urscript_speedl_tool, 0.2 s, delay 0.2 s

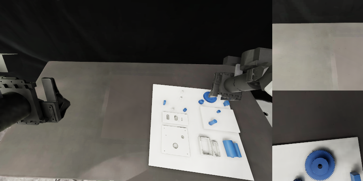R 366 461 245, 11 90 43, 97 -1 -22, 51. L -233 297 135, 4 62 78, 100 -1 -4, 74. Camera 533, 0 85 52, 100 0 0

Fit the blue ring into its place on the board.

speedl(in_tool([-0.002, -0.001, -0.003, 0.02, 0.00, 0.01]), a=5) # right
rq_move(78) # right
speedl(in_tool([0.000, 0.000, 0.000, 0.00, 0.00, 0.00]), a=5) # left
rq_move(0) # left
